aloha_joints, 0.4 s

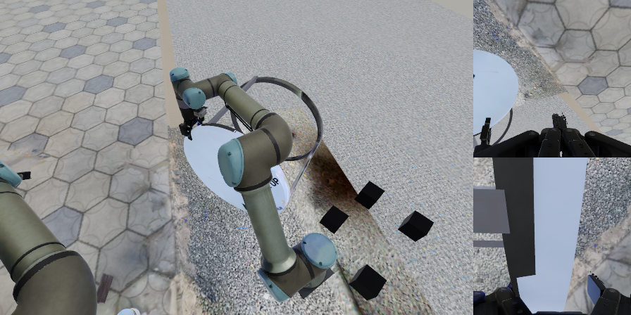R joints 87 -53 58 -90 -92 -27, 723 -159 504, -11 -2 -99, -42 91 3, 75. L joints 110 -74 76 -111 -133 64, 644 440 716, 46 -55 -70, 77 64 0, 1. Camera -69 118 1321, 53 -34 -77, -54 -84 0
[1.927, -1.285, 1.324, -1.941, -2.313, 1.115, 0.01, 1.525, -0.924, 1.016, -1.566, -1.606, -0.467, 0.86]

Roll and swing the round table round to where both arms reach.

[1.927, -1.285, 1.324, -1.941, -2.313, 1.115, 0.00, 1.560, -0.945, 1.049, -1.582, -1.615, -0.555, 0.85]
